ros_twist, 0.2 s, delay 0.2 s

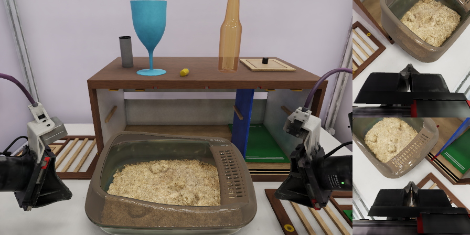R 244 -196 96, 58 66 -48, 76 -65 4, 0. L 236 238 94, 62 -62 -48, -72 -69 -3, 0. Camera -145 6 425, 92 2 -40, 2 -100 0

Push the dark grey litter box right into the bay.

right_twist: {linear: {x: -0.103, y: 0.059, z: 0.004}, angular: {x: -0.18, y: 0.18, z: -0.25}}
right_gripper: {position: 0.000}
left_twist: {linear: {x: -0.091, y: -0.058, z: 0.016}, angular: {x: 0.19, y: 0.12, z: 0.25}}
left_gripper: {position: 0.000}
